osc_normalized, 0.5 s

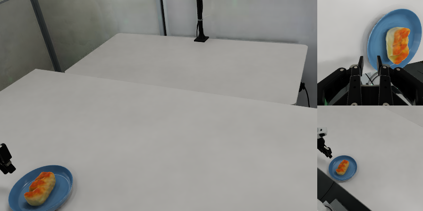R 297 208 82, 6 -38 -92, 12 -92 38, 30. Camera -13 -629 731, 68 49 -55, 51 -85 -12

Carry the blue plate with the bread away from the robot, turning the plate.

[-0.001, 0.018, -0.009, -0.017, -0.002, -0.002, 0.31]
